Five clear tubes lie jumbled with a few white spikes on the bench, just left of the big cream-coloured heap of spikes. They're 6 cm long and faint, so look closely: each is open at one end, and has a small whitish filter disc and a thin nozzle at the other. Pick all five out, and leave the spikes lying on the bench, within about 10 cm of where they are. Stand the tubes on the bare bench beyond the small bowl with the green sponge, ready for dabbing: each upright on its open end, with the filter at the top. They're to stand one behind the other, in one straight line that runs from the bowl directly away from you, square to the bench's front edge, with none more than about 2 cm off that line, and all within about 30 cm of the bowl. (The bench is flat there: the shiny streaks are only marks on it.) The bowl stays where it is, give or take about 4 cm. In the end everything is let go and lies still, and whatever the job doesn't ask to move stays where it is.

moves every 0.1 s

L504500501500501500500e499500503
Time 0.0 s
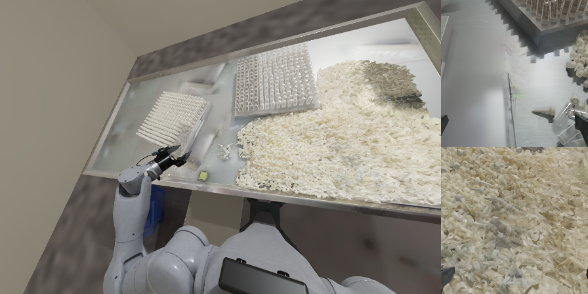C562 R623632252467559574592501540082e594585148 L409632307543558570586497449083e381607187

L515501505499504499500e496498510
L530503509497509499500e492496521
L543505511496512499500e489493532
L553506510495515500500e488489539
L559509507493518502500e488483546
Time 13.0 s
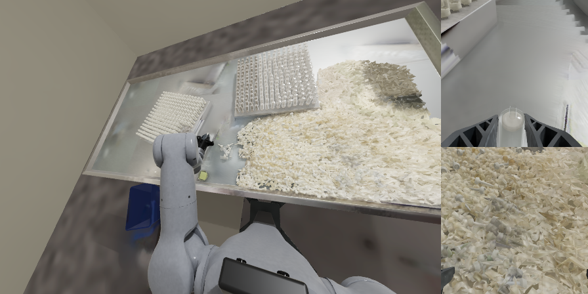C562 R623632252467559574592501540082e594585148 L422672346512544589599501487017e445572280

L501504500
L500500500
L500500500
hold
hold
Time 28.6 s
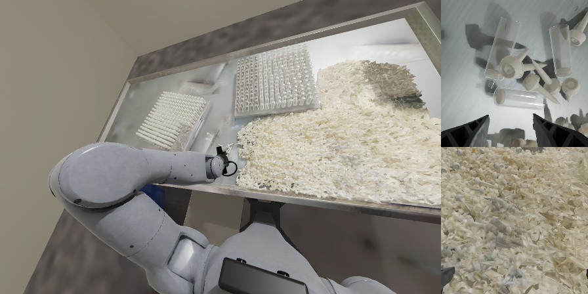C562 R623632252467559574592501540082e594585148 L457668302508590543481459589028e431537257

L501500499496452476500
L503501498495452476500
L503501498495452476500
L503500499496452475500
L502501499496452475500
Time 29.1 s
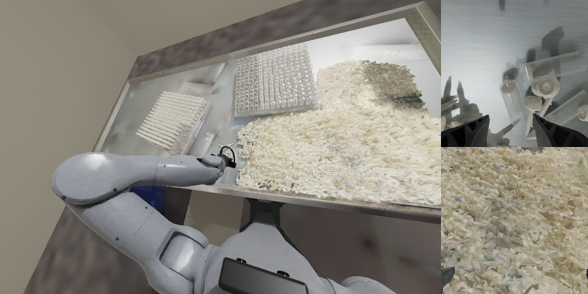C562 R623632252467559574592501540082e594585148 L458668302508590544406492533028e413546257

L502501498497473486500e484512499
L502501498498494497500e499501500
hold
hold
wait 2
L500507503
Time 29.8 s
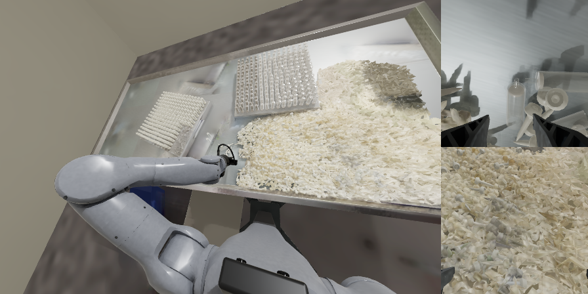C562 R623632252467559574592501540082e594585148 L458669302508590543402499519028e409549257

L500513506
L501519508
L502522509
L502520508
L501517507
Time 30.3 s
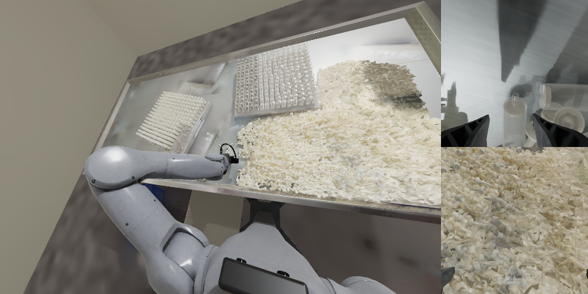C562 R623632252467559574592501540082e594585148 L458678306508590543402499519028e413555264

L501512505
L501509504
L502505503
L501503502
L501502501501500499481
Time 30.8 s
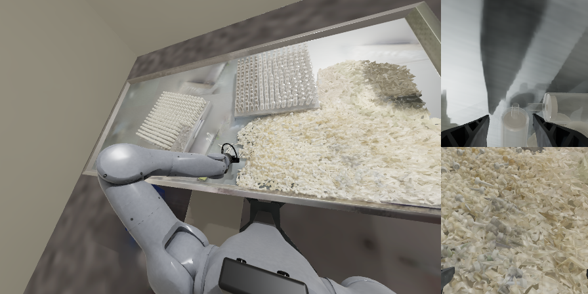C562 R623632252467559574592501540082e594585148 L459681307508590543402499519023e414557266

L501501501501500499480
L500501499500500500491
L500500499500500500492
L500500499500500500492
L500501499500500500492
L502497498
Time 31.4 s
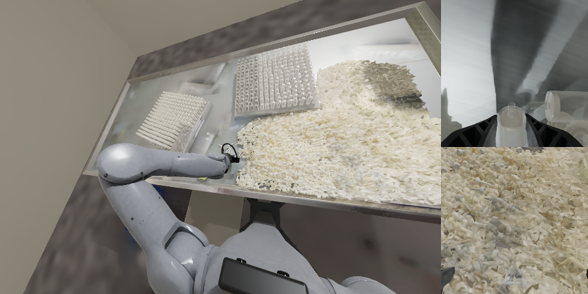C562 R623632252467559574592501540082e594585148 L459681308508590544402500519018e414557266

L504494496
L505484496
L505476498
L504468501
L502465501
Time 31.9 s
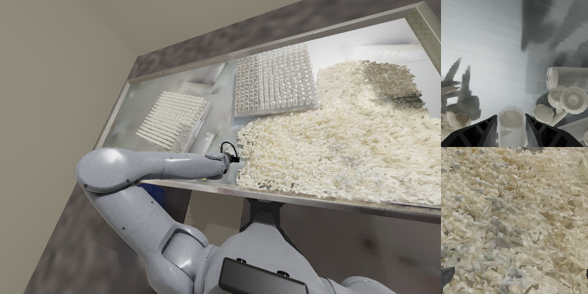C562 R623632252467559574592501540082e594585148 L460671306508590543402499519018e412552262

L502478502
L501492502e502493496
hold
hold
hold
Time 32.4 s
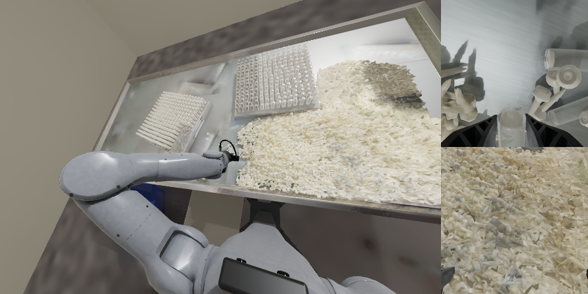C562 R623632252467559574592501540082e594585148 L461668306508590543402500519018e411548258

hold
L487497507504497496490
L473495514509494492490
L473497511507493493490
L474498509506494493490
L471496514508494491490
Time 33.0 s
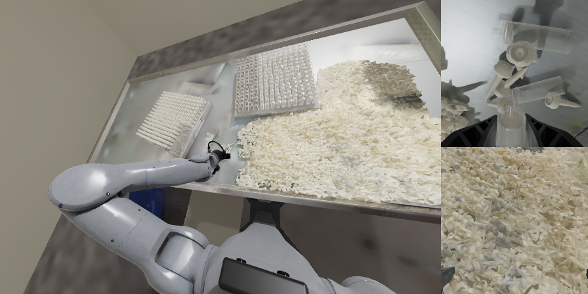C562 R623632252467559574592501540082e594585148 L450666312515582555401510512018e400552251

L470497512507493492490
L482498507500477482490
L494499503493461471490
L501498503492457467490e469538480
L503498503493458466490
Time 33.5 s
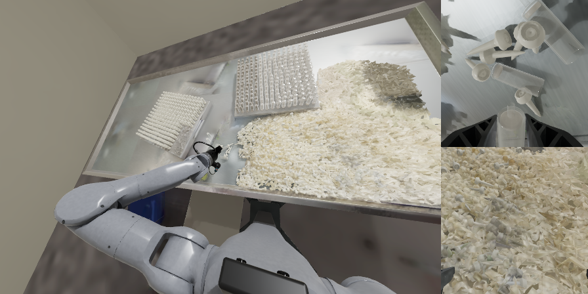C562 R623632252467559574592501540082e594585148 L444665314516579560424548457018e386565240

L501499502492458466490
L501500501492457466490
L501499502492457467490
L500501500491458467490
L499500501492458467490
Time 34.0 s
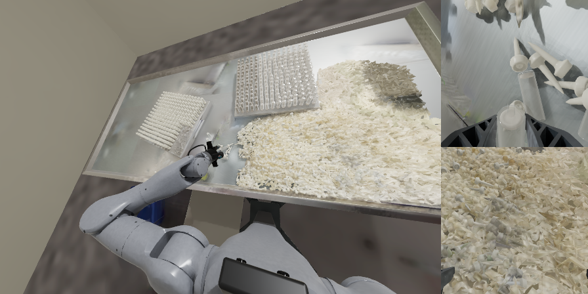C562 R623632252467559574592501540082e594585148 L445665315517578560516558420018e378582232

L498501501491458468490
L498501500490457467490
L497501501490454466490
L483500508497468474490
L469499514505482483490
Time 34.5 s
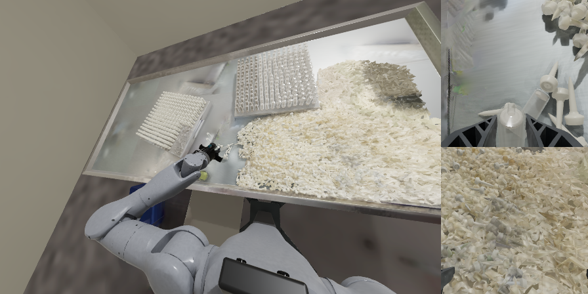C562 R623632252467559574592501540082e594585148 L441664317519575564581525447018e376588226

L467500513507491490490
L469502512507494490490
L466503515508494488490
L470505512506494491490
L475507511506494492490
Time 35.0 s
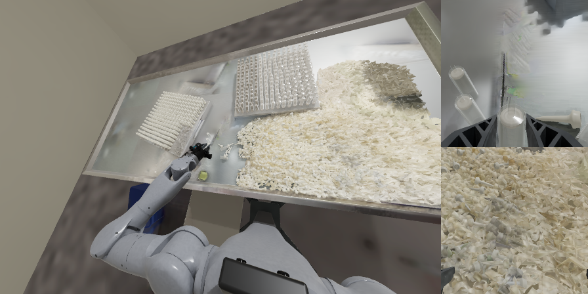C562 R623632252467559574592501540082e594585148 L427664324525561575590515458018e375596212

L479508511507495490490
L479511509505496492490
L485512507505496491490
L492511506506497490490
L494512504505497492490
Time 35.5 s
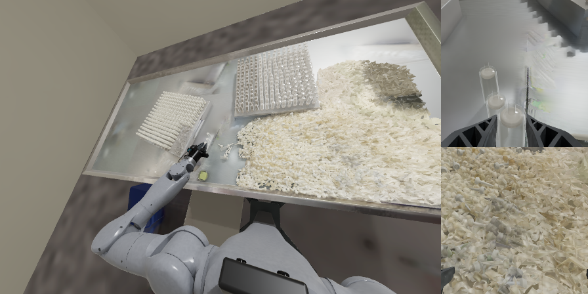C562 R623632252467559574592501540082e594585148 L421668328530546584594502465018e375596213

L496509503503498496490
L498508501
L499506501
L499506500
L498506500
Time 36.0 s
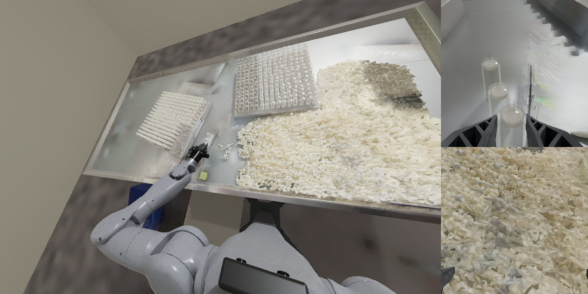C562 R623632252467559574592501540082e594585148 L421671329530544585594500466018e375593219

L498506500
L498505500
L499505500
L499503500
L499502500
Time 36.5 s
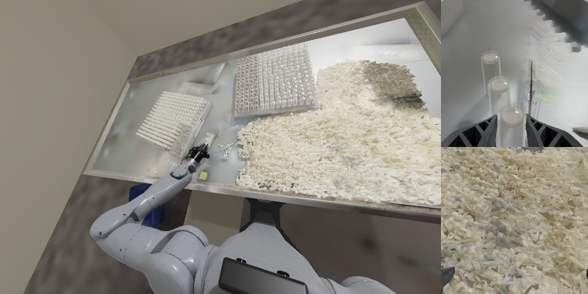C562 R623632252467559574592501540082e594585148 L421673329530544585594500466018e375591222

hold
hold
L498501500
L498501500
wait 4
L500500500500500500517
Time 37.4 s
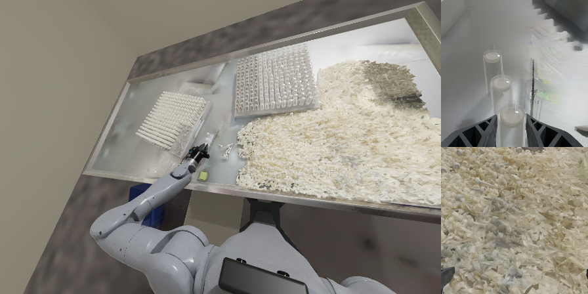C562 R623632252467559574592501540082e594585148 L420673329530544585594501466020e375591222

L500500500500500500517
L500500500500500500512
hold
hold
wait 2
L499498496
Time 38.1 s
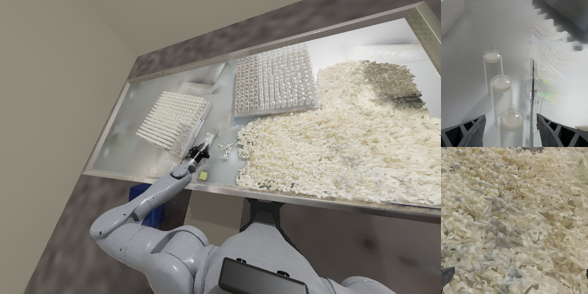C562 R623632252467559574592501540082e594585148 L420673329530544584594501466033e375592220

L498496492
L495488487
L493482483
L499484488498499505490
L508488495494500513490
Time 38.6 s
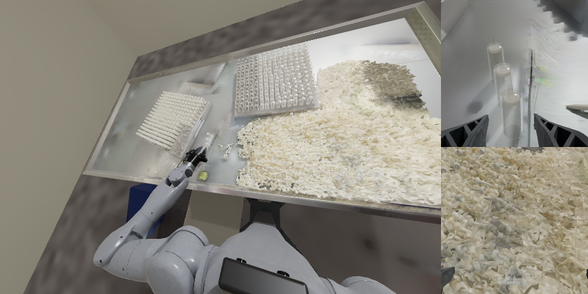C562 R623632252467559574592501540082e594585148 L418669322526550582594506466027e375600205

L517485500492502515495
L519486500492503516500
L521487501492504515500
L522488501491505515500
L522488502491505515500
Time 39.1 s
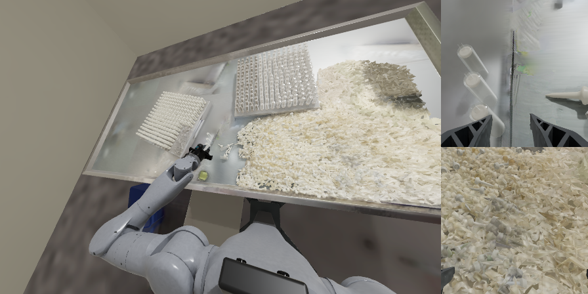C562 R623632252467559574592501540082e594585148 L426666321512570570588525460025e375593216

L523488503491505514500
L522490503491506515500
L522491504490507515500
L522493504489507514500
L520492506490507514500
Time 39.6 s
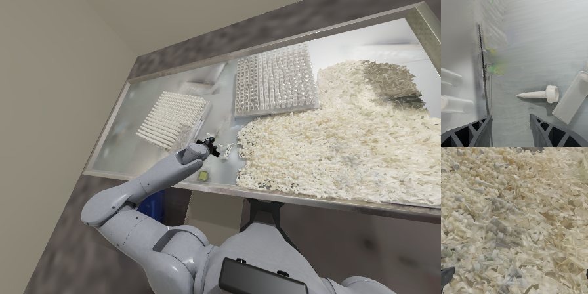C562 R623632252467559574592501540082e594585148 L437663321498585553576536445025e383578241

L520494505489507513500
L520496504488507513500
L519498505488508513500e545463540
L519499505488508512500e550463536
L514498506488507513500
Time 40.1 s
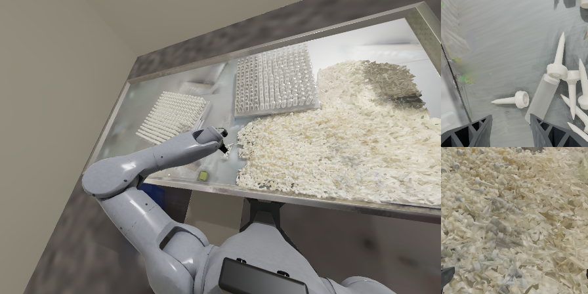C562 R623632252467559574592501540082e594585148 L446663321484593532560535428025e403563261

L514499505487507512500
L515502504486507510500e558477523
L513503505487507510500
L505499507494505507500
L504501505493504506500e537493507
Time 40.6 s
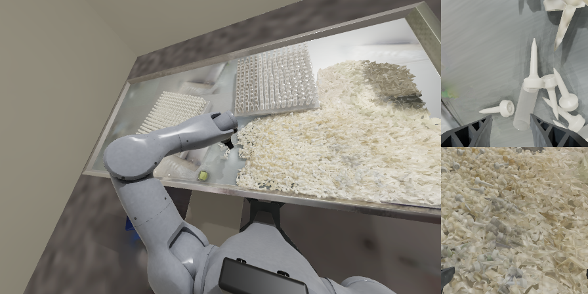C562 R623632252467559574592501540082e594585148 L453664322473595512547524415025e427555270

L504505501489504507500e543497509
L504502505493505507500
L502503503493504505500
L501504501491504504500e536503504
L501504502491504505500e542503502
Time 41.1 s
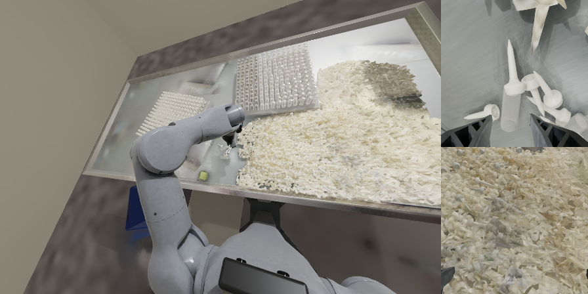C562 R623632252467559574592501540082e594585148 L455667322466594497539512409025e445556274

L498501504495503506500
L499503503493503504500
L500505501489505504500
L500504502491504504500e534517502
L500502502496502503500e524508499
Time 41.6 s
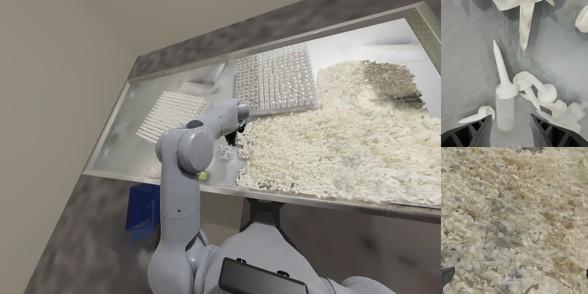C562 R623632252467559574592501540082e594585148 L455668322460590486533500406025e458562275

L497499503
hold
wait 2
L496507499
L493513499
L492520495
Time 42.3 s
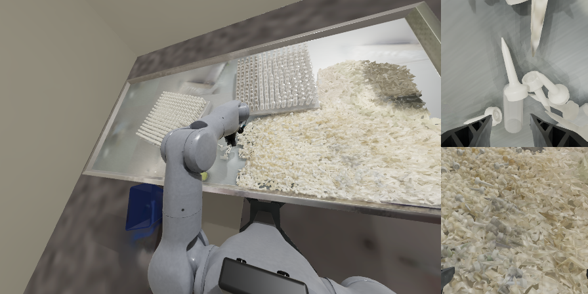C562 R623632252467559574592501540082e594585148 L453672323458590487532501405025e460564276

L491524495
L492521494e505509502
L493517495e508507501
L493510498
L495508497
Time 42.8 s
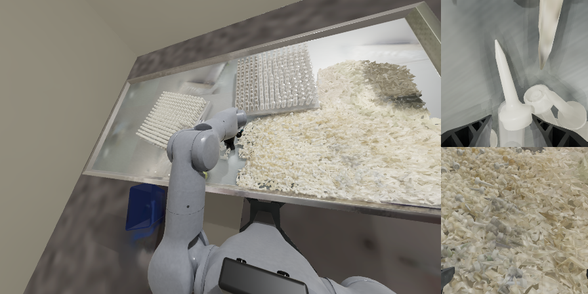C562 R623632252467559574592501540082e594585148 L449680321458590486532501405025e461568277

L498506498
L498504498
L499502499500500499484e505501499
L500501499500500499484e506500499
L499499500500500501492
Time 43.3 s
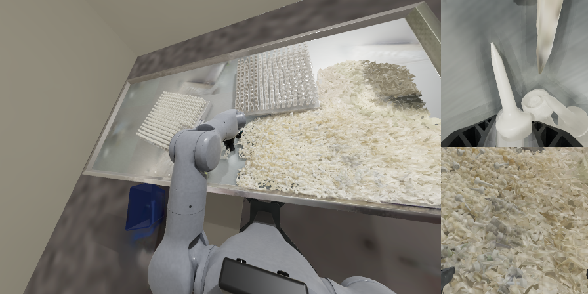C562 R623632252467559574592501540082e594585148 L449682320458590486532500405018e462569277

L500500500500500500492
L500500501500500500492
L496498499
L491497497
L490488497
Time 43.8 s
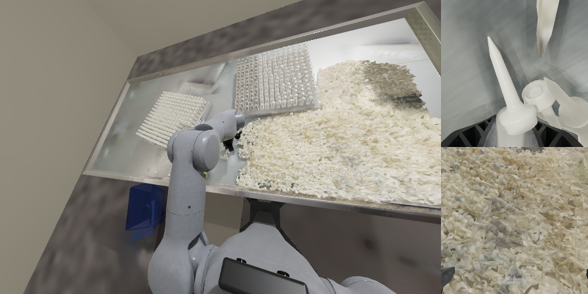C562 R623632252467559574592501540082e594585148 L447680319458590486532500405018e461567276

L492480497
L496468500
L498461500
L499474502
L500492502
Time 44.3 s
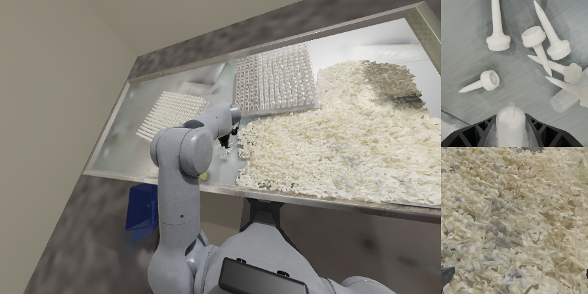C562 R623632252467559574592501540082e594585148 L446667319459590486533501405018e460557273

hold
hold
hold
L494499499507498496490
L489498500514496492490
L487495497514494490490
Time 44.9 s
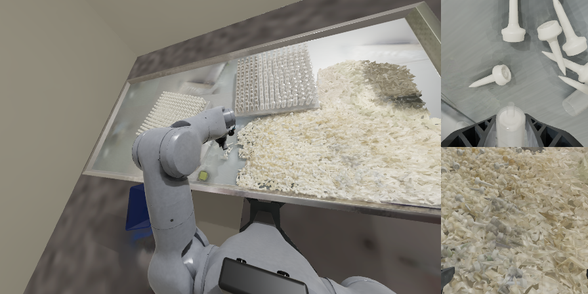C562 R623632252467559574592501540082e594585148 L442667320465594498536511407018e453551270

L488495496514494489490
L487496496514494489490
L486496495514494488490
L485496495514494488490
L484496495513493488490
